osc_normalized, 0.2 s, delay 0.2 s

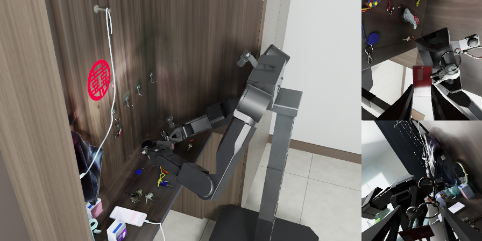R 421 101 217, 17 93 34, 83 5 -55, 56. L 386 128 197, 0 -93 -38, 19 -37 91, 25. Camera -212 1463 1355, 31 -76 -56, -93 -38 0

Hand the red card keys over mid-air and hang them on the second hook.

[0.001, 0.001, 0.002, 0.000, 0.000, 0.000, -0.15, 0.000, 0.000, 0.000, 0.000, 0.000, 0.000, 1.00]
